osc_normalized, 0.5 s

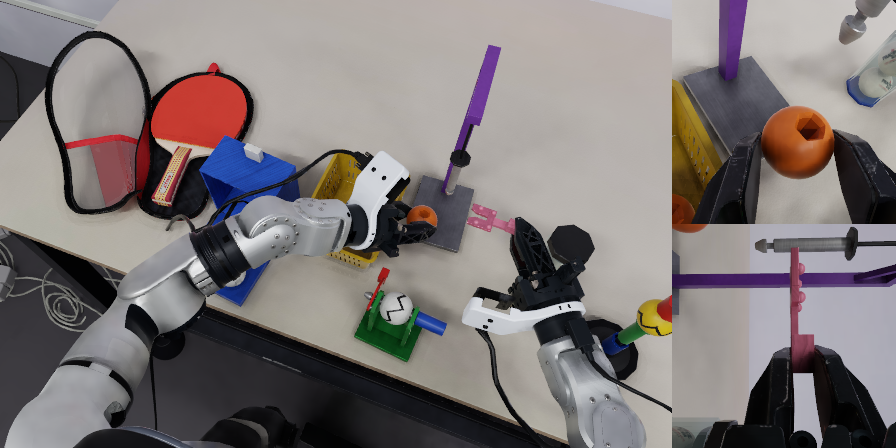R 415 -122 158, 80 60 0, 1 0 100, 12. L 421 -10 83, 65 -57 -50, -48 -82 31, 39. Camera 74 -59 687, 43 21 -88, 44 -90 0

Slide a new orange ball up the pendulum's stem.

[0.000, 0.000, 0.000, 0.000, 0.000, 0.000, 1.00, -0.003, -0.002, -0.001, -0.001, -0.008, -0.006, 0.22]
